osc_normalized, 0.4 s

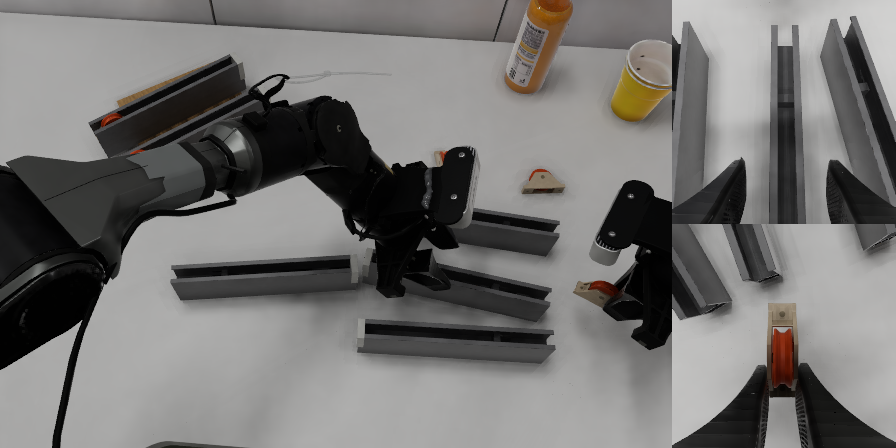R 285 -283 86, 2 25 -97, 89 -45 -10, 13. L 315 -105 77, -11 -61 -78, -99 15 3, 42. Camera 25 -23 687, 47 5 -88, 10 -100 0

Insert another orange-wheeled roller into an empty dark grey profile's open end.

[-0.001, 0.036, -0.186, 0.000, 0.000, 0.000, 1.00, -0.002, 0.007, -0.052, 0.000, 0.000, 0.000, 0.16]
